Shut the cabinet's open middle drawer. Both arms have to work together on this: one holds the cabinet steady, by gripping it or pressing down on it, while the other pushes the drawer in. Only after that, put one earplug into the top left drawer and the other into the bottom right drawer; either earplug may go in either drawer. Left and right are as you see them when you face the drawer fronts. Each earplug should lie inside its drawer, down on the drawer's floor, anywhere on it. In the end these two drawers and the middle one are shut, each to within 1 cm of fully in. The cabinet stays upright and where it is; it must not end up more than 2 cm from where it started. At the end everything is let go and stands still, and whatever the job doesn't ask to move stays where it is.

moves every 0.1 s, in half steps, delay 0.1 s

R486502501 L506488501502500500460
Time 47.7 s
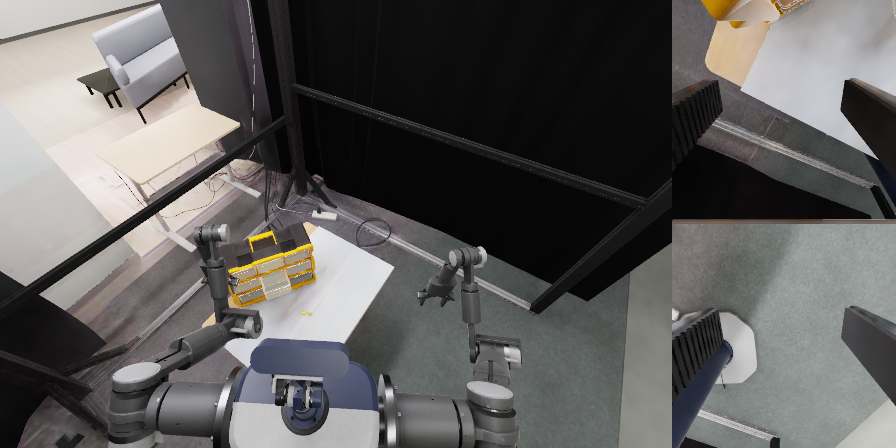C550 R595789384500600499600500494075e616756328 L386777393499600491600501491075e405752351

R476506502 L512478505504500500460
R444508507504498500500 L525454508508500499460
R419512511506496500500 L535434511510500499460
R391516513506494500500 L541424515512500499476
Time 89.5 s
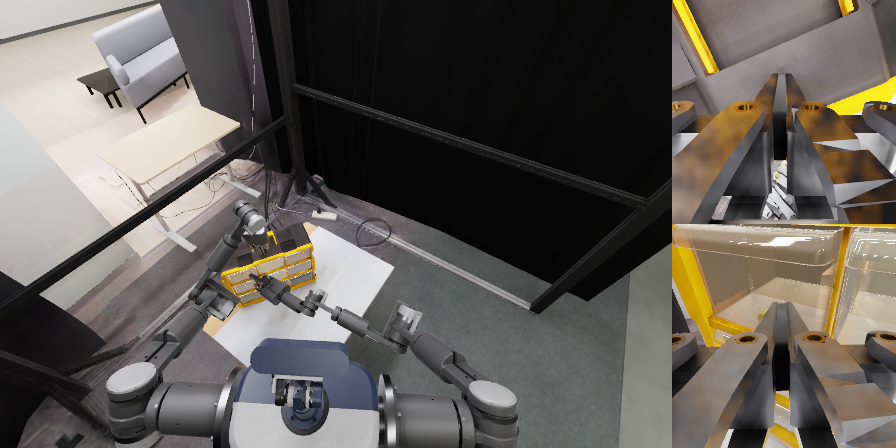C550 R407778414424528559562500579000e549750335 L422759430500598518600500501000e385729368

hold
hold
hold
R505498488 L500488500
R512498473 L500476498
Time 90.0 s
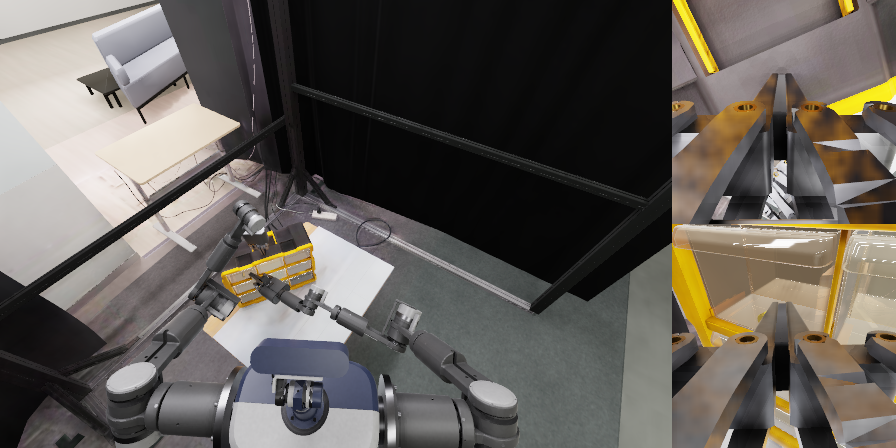C550 R407777414424528559561500579000e549750334 L422759430500598518600500501000e385728369

R527502442500502500500 L500458500502498500540
R545508418498504500500 L502444502502498500540
R569518408496512500540 L502450504500500500540
R587524409498518500540 L502460504500500500540
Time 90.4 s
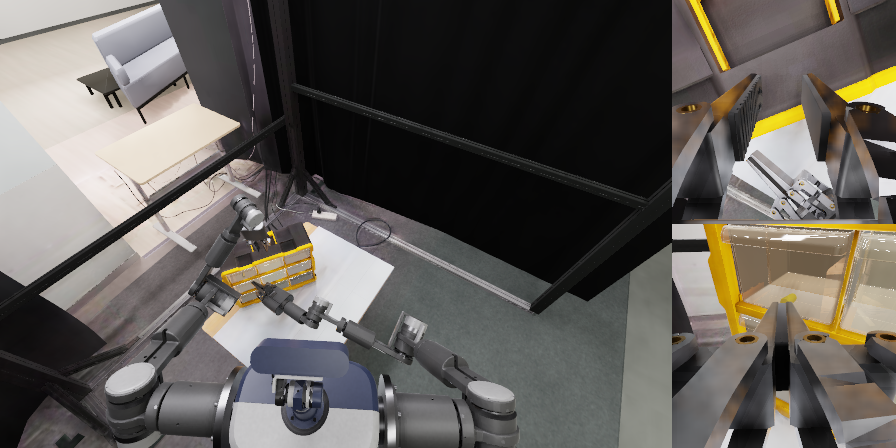C550 R414777401426528561564499577004e555760326 L422751430499598518600500501034e386724370

R581526413496516500540 L500478502502500500534
R576528419496516500540 L500492502502500500522
R552520444498512500534 L500498500500500500508
R531518461496506500522
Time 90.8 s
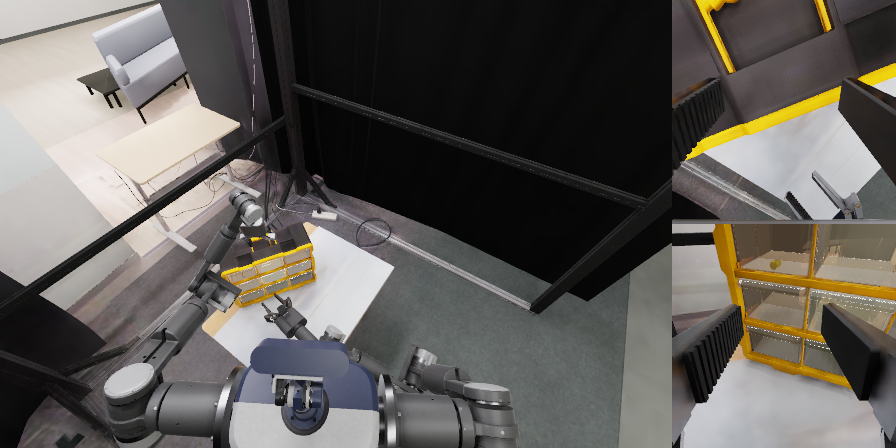C550 R430781385435529570573499569059e563775305 L423747430499598518600500501073e387721371

R515506483498502500508
R503502494
hold
hold
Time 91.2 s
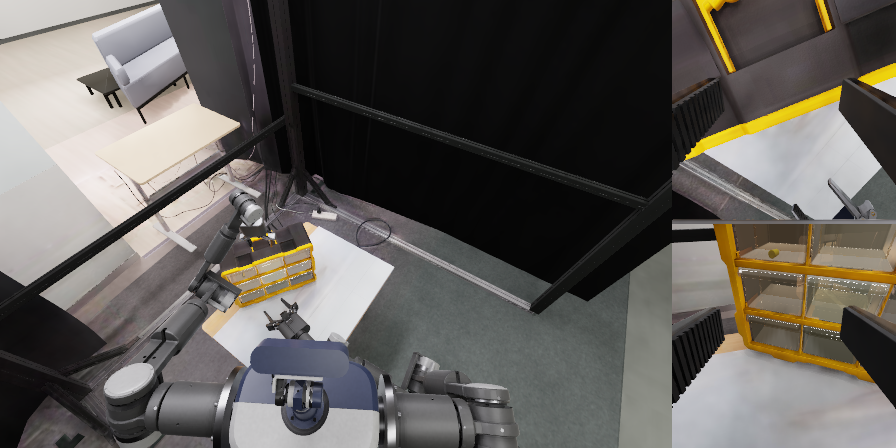C550 R433782382436529571574500567073e565777300 L423747430499598518600500501073e387721371

hold
hold
hold
hold
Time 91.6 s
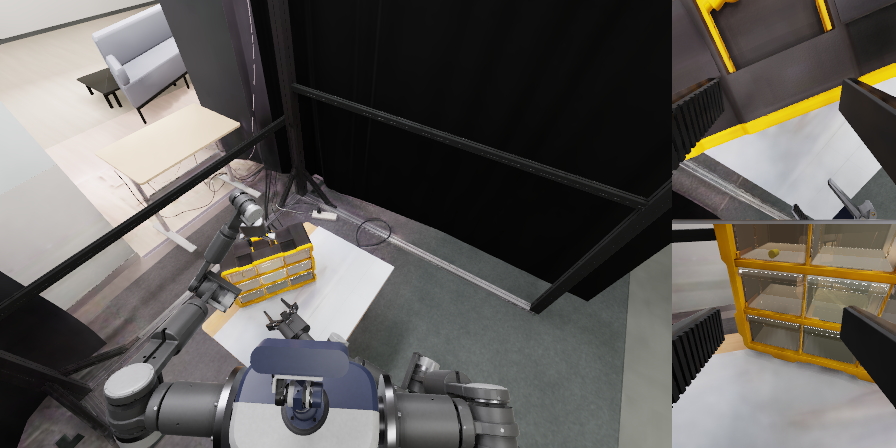C550 R433782382436529571574500567073e565777300 L422747430499598518600500501073e387721371

hold
hold
hold
hold
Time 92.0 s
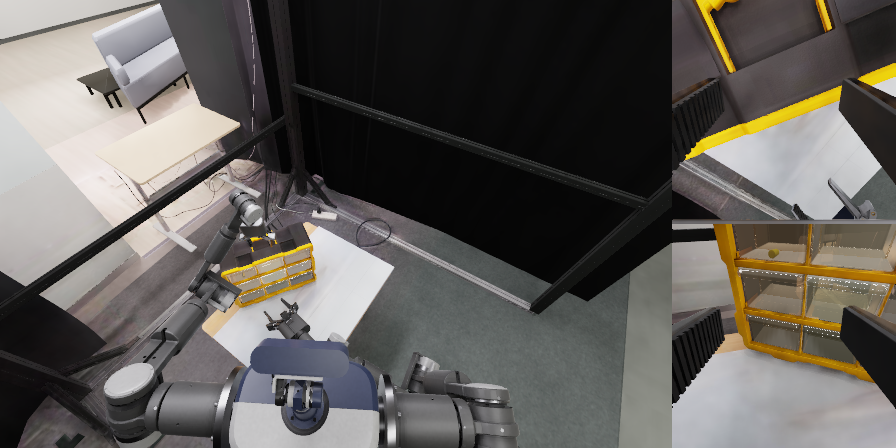C550 R433782382436529571574500567073e565777300 L422747430499598518600500501073e387721371

hold
hold
hold
hold
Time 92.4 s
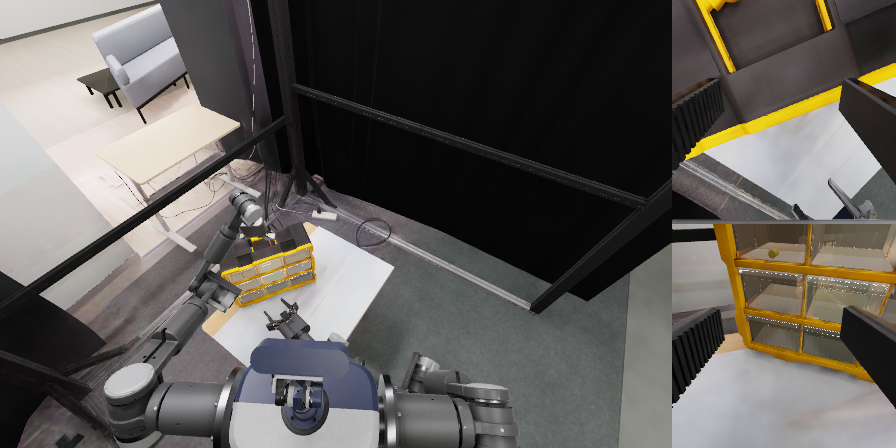C550 R433782382436529571574500567073e565777300 L422747430499598518600500501073e387721371

done
